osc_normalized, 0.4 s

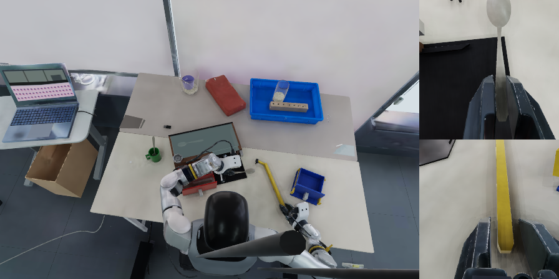R 182 -272 13, 78 44 -45, 33 -90 -29, 24. L 302 -50 60, 10 -61 -78, -98 -19 2, 9. Camera -101 41 1093, 48 2 -88, 7 -100 1

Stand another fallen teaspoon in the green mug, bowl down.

[0.000, 0.000, 0.000, 0.000, 0.000, 0.000, 0.41, 0.000, 0.001, 0.074, 0.000, -0.004, 0.000, 1.00]
